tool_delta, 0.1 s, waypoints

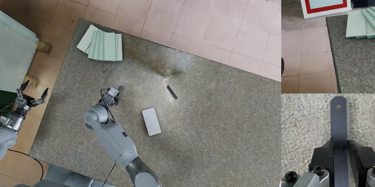R -142 1186 108, 20 90 38, 88 0 -47, 17. L -526 1061 148, 36 29 89, 92 1 -38, 100. Camera 1226, -1 100 9, 100 1 0

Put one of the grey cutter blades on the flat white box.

R486560488510501479484
